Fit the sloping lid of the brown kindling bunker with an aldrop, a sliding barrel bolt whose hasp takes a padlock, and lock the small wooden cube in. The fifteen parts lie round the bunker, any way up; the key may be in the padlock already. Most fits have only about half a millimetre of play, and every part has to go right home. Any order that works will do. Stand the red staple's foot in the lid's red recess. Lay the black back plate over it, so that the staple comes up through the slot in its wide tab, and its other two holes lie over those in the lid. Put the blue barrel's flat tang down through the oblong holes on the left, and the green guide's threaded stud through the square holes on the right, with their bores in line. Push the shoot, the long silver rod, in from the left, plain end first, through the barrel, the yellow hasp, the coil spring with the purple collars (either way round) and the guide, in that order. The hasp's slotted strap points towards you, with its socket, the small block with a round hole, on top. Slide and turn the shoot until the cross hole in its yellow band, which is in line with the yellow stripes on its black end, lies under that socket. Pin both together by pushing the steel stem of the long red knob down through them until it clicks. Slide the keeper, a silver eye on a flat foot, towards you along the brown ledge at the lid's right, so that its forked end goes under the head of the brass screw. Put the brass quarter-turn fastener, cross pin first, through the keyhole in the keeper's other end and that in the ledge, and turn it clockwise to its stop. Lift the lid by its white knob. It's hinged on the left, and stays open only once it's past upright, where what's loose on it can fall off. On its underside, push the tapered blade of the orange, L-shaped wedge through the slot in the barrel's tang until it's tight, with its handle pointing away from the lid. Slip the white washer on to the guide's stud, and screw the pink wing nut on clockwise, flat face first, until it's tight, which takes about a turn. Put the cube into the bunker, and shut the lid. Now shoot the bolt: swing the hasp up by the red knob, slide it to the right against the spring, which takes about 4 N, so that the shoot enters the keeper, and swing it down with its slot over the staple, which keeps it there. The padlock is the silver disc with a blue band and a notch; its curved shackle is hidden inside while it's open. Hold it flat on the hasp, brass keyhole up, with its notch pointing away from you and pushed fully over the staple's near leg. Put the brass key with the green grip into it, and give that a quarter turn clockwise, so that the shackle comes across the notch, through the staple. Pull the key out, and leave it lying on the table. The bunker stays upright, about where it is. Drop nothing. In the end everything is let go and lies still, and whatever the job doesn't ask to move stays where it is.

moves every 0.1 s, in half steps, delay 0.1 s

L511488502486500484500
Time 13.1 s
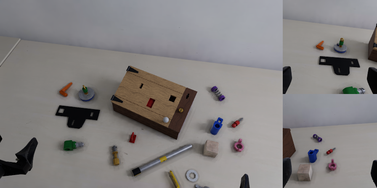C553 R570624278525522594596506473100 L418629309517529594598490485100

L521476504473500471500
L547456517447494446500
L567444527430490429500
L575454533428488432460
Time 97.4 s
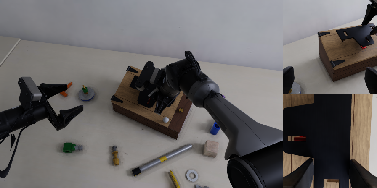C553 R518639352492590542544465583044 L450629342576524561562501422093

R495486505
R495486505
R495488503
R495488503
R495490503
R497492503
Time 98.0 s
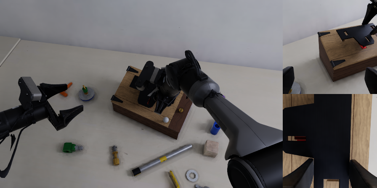C553 R518638352492590543544465583044 L450629342576524561562501422093

R497494503
R497498503
hold
hold
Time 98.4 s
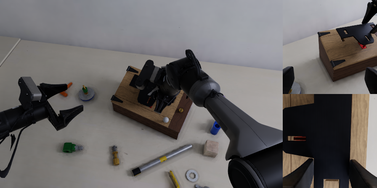C553 R518638353492590544544464582044 L450629342576524561562501422093

hold
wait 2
R504504499
R508506498498502500490
R508508498
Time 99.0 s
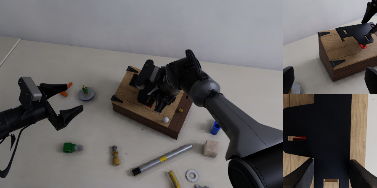C553 R517637353491589544544464582044 L450629342576524561562501422093

R505512497
R506514499
R508516498
R508520498
R510524498
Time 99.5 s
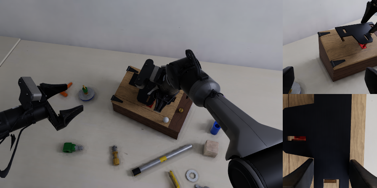C553 R517637353491589545544463582044 L450629342576524561562501422093

R510528500
R510532500
R508530498
R507528496
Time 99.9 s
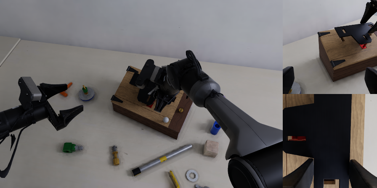C553 R518638354491589546545463581044 L450629342576524561562501422093

R507524496
R507524494
R507524494
R507524494
R507522494
R509522494
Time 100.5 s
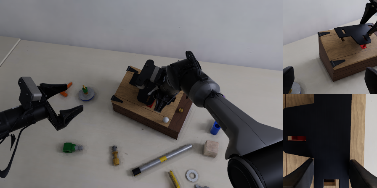C553 R517638354490588546545463581044 L450629342576524561562501422093

R509520494
R507520494
R507518496
R507518496
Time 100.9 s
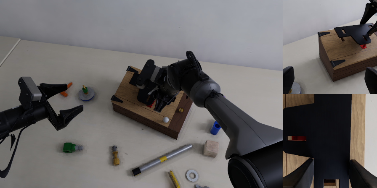C553 R517639354490588546546463581044 L450629342576524561562501422093

R507518496
R507518496
R507518494
R507516494
R507516496
R507516496
R507516496
R507516496
R503508493
R498502490
R496494489
R493488487
R488484484
R483480485
R490482492
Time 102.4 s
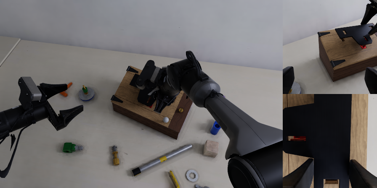C553 R518639353491590544546465582044 L450629342576524561562501422093

R500486498
R497478503
R492478502
R492478502
R492478502
R490478502
R492478502
R492480502
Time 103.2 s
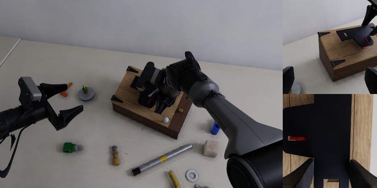C553 R518640352492590542545466582044 L450629342576524561562501422093

R492482502
R493482504
R495486503
R496488501
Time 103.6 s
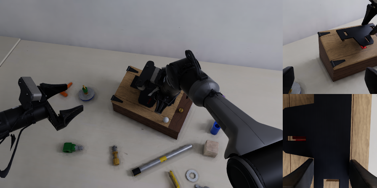C553 R518639353492590543545465582044 L450629342576524561562501422093

R498492500
R498496498
hold
hold
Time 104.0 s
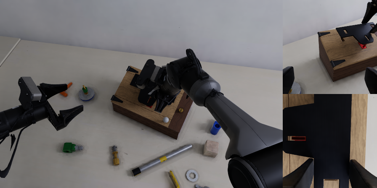C553 R518637353492590543545464582044 L450629342576524561562501422093

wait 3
R502504500
R505506497
R506508499
R504508501
R503508505
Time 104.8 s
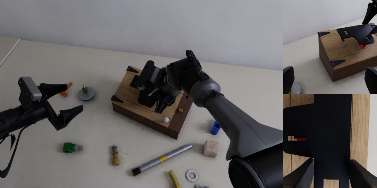C553 R518638352492590543545465582044 L450629342576524561562501422093

R503510505
R505514505
R505516505
R506518507
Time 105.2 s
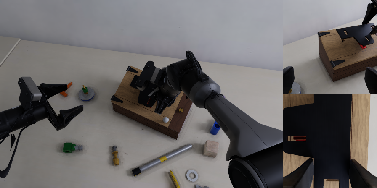C553 R518639352491590544545464582044 L450629342576524561562501422093

R506522509
R506522507
R507520505
R507516505
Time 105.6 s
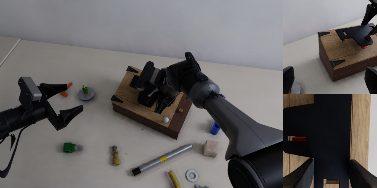C553 R518640353491589544544464582044 L450629342576524561562501422093

R507514505
R507514505
R507514505
R507512505
R504510501
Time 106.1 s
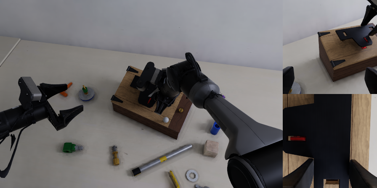C553 R518640354491589544545464582044 L450629342576524561562501422093

R502506500
hold
hold
hold
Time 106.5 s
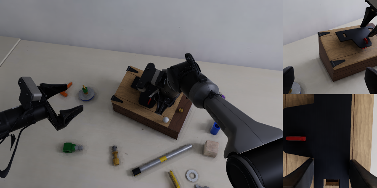C553 R519642354492590543544464582044 L450629342576524561562501422093

hold
R500506502
R501514506
R502520510
R501524512
R500516510
R499508506
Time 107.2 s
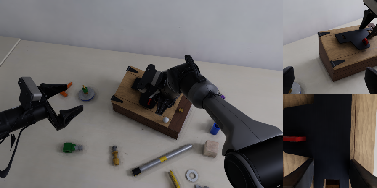C553 R519645355492590543545465582044 L450629342576524561562501422093

R497502503
R496500501
hold
R496500501
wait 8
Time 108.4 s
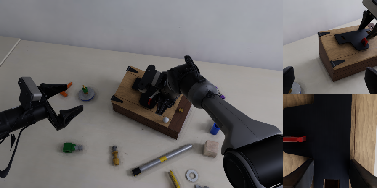C553 R519645355492590543545464582044 L449629342576524561562501422093

R502504502
R503508503
R502508502
R500506500
R500506500
R500504500
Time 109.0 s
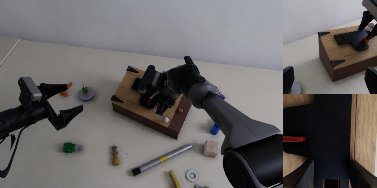C553 R519646356492590544544464582044 L449629342576524561562501422093

R500504500
R500504500
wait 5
R500502500498500500514
R500502500500500500509
R500502498500500500507
hold
hold
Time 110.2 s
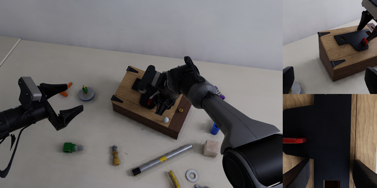C553 R519646356491589544545464582052 L449629342576524561562501422093

hold
R502484489
R500470482
R501460477
R503456477
R509444474
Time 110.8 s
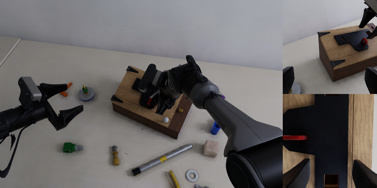C553 R519642354491589545545464581052 L449629342576524561562501422093

R513432473496502499500
R548434484490534512500
R580438499489566525500
R606458506487592534484
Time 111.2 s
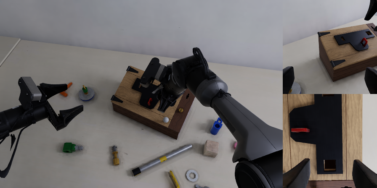C553 R524633352493590543557469576052 L449629342576524561562501422093

R620476507483602536484
R618500499479606535491
R617520491475606534500
R612552480470606531500
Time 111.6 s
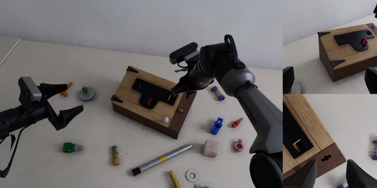C553 R543632353499593537594489531036 L449629342576524561562501422093

R608574471463604528500
R602586460460600525500
R594592451459596521500
R579584450463584516500
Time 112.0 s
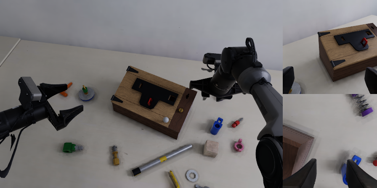C553 R560645348502598518597503475036 L449629342576524561562501422093

R565576451466572511500
R541562463475548507500
R523550473483528506500
R508530482488512503500
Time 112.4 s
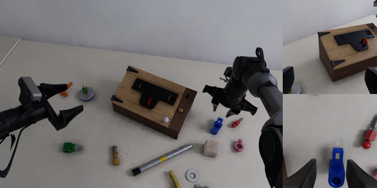C553 R568656343501600505583502445036 L449629342576524561562501422093

R503514487492504502500
R504504489
R504502491
R504502491
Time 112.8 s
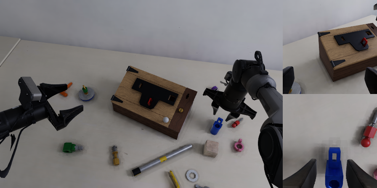C553 R568658343500600503583502444036 L449629342576524561562501422093

R504500491
R502500491
R503500493
R501500496
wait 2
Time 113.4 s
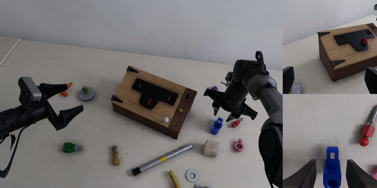C553 R568658342500600502582501443036 L449629342576524561562501422093

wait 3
R498516500
R494534501500498498500
R494546501
R495548503
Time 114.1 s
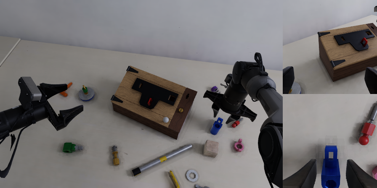C553 R568662341500600499582500443036 L449629342576524561562501422093

R497542505
R499536506
R500524508
R497512507
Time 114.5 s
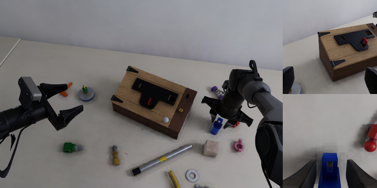C553 R568668340500600499582500443036 L449629342576524561562501422093

R497504507502498500464
R497502507502498500464
R497502507502498498479
R497502507502498500483
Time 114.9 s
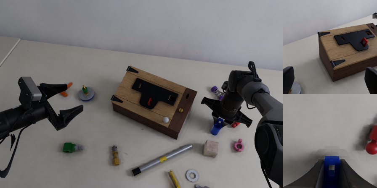C553 R568668340500600499582500443018 L449629342576524561562501422093

R499502506502498500484
R499502506502498500484
R499502504
R499502504
R499502504
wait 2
R498472502 L491498524503488505500
R498442500 L480496551504478511500
R473394506512508508490 L455482596504458520500
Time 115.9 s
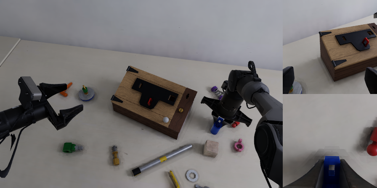C553 R568667342500600501583501444018 L448629345572526564566502425093

R447352511524516515490 L437468628505442525500
R408338511531530530490 L428452632497430523463
R379342508534540542490 L426442620489424517463
R358358494528546555490 L450442582474430502477
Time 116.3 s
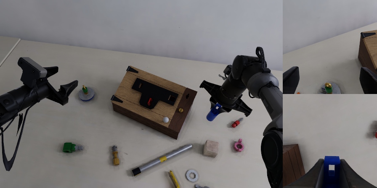C553 R557645346490598517574519436018 L438624366542535584586513451061

R351372481522548563490 L474450549461438492495
R349378473515550570490 L522460499448456476500
R350378467510552576490 L560466463438470470500
R351380454499554582490 L603468425435490463500
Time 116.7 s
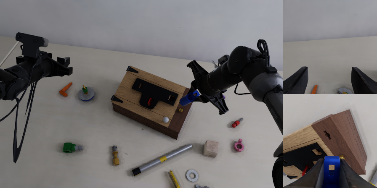C553 R533627343464587533542547422018 L438618371520554582598497478057

R351382444490556588490 L626466401434506461500
R358402430474556589490 L635462383439520462500
R369420422462556592490 L635456375445530465500
R395458422453548578490 L627446368452538467500
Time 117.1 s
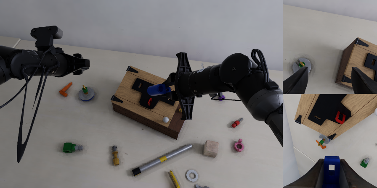C553 R509613334440569541493546412018 L458613356537573557593469480057

R419486429450540564490 L622438363457542470500
R447506444458528544490 L610432362461544471500
R466512456468520531490 L599428360466546473500
R482502473481512518490 L582440378473542477500
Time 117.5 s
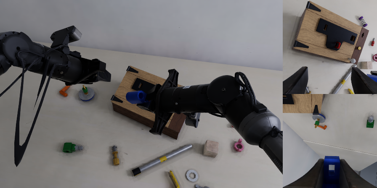C553 R498615325431562538466518408018 L477604335558576529581449471057

R490490484492506512490 L572454395480538482500
R496482489497502507490 L556480435489524488500
R497480488499500506490 L544502466497514495500
R497482488 L526508486500506498500
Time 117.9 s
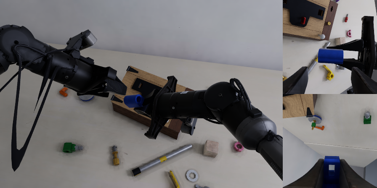C553 R498616325430561538463514408018 L486600323567573513572440465057

R497482488 L514506497
R497484488 L508504498
R498492492 L505504497
R499498494 L505502497
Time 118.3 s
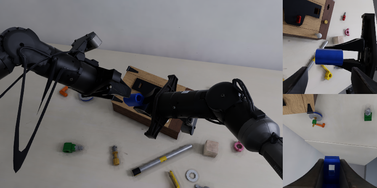C553 R498614324429559539462515409018 L488600323567573513572440464057

R499500496 L505502497
R499500496 L503504497
hold
hold
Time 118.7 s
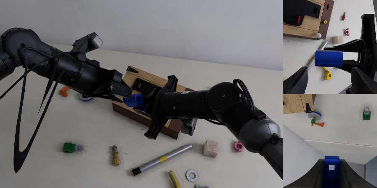C553 R497614323429559538463514408018 L488600323567573513571440464057

hold
hold
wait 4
L511512504502502498500
L522524508
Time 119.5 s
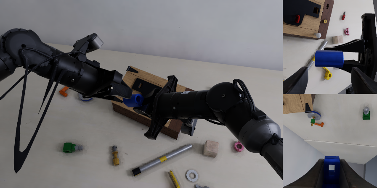C553 R497614323429559538463514408018 L488601323568572513571440464057

L526530509
L526528509
L524524507
L524522505
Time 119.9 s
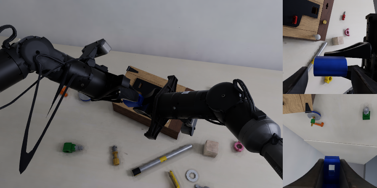C553 R497614323429559538463514408018 L493606324568572512571440463057

L515514503
L506506501
L502500502500500500460
L500498500500500500460
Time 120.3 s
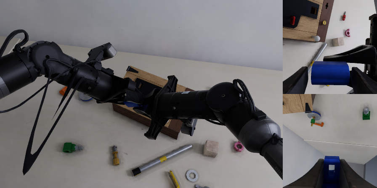C553 R497614323429559538463514408018 L495608324568572512570440463044

L500498500500500500460
L500500500500500500460
L500498500500500500460
hold
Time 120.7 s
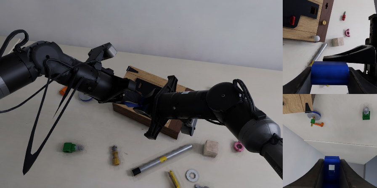C553 R497614323429559538463514408018 L495608324568572512570440463044

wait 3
R500500500500500500514
R500500500500500500508
R500500500500500500505
hold
hold
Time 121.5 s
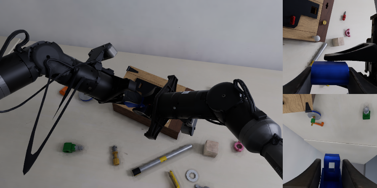C553 R497614323429559538463514408025 L495608324568572512571440463044

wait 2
R517488494
R536476486
R545468480
R547470480
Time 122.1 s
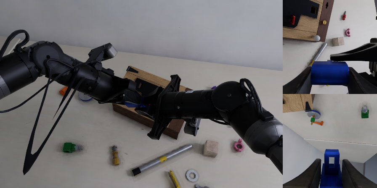C553 R501610322428558538463513408025 L495608324568572512571440463044

R530484487
R517496492
R510502498
R508504500
